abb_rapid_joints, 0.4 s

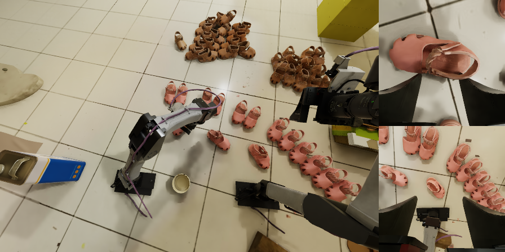R joints -12 85 110 -88 -4 -10, 267 -361 315, 46 -3 -88, -3 -100 2, 87. L joints -46 131 103 -77 -31 -115, 315 67 34, 22 51 -83, 91 -42 -2, 69. Camera 57 4 728, 34 7 -94, 9 -100 -4
T_ROB_R: MoveAbsJ [-12.1,84.8,110.4,-88.2,-4.2,-9.9], vmax, fine, tool0;
T_ROB_R: g_MoveTo 87.0;
T_ROB_L: MoveAbsJ [-46.2,130.5,103.4,-77.3,-31.0,-115.0], vmax, fine, tool0;
T_ROB_L: g_MoveTo 69.2;

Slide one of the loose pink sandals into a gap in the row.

T_ROB_L: MoveAbsJ [-46.1,130.8,103.4,-77.2,-32.1,-115.3], vmax, fine, tool0;
T_ROB_L: g_MoveTo 68.7;
